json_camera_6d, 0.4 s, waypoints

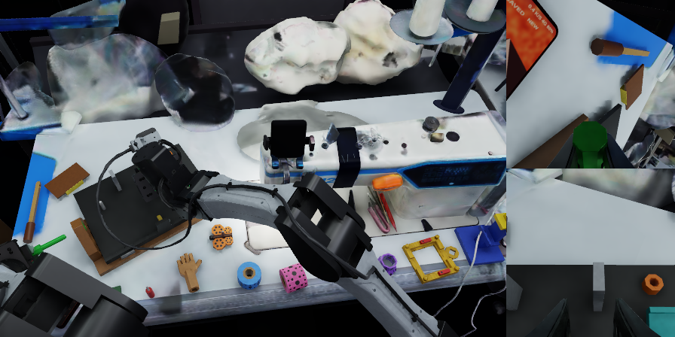R -229 -4 911, -50 -27 82, 82 -46 35, 31. L -427 166 787, -17 -17 97, -39 -89 -22, 17. Camera 820, 0 -58 -81
{"right": {"position": [-0.229, -0.004, 0.911], "rotation": [-0.284, -0.846, -0.451, 0.818, -0.459, 0.347], "gripper": 0.031}, "left": {"position": [-0.427, 0.166, 0.787], "rotation": [-0.904, 0.419, -0.081, -0.393, -0.892, -0.224], "gripper": 0.017}}

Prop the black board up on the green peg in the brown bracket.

{"right": {"position": [-0.227, -0.006, 0.912], "rotation": [-0.282, -0.845, -0.454, 0.825, -0.455, 0.335], "gripper": 0.030}, "left": {"position": [-0.427, 0.166, 0.787], "rotation": [-0.904, 0.419, -0.081, -0.393, -0.892, -0.224], "gripper": 0.000}}
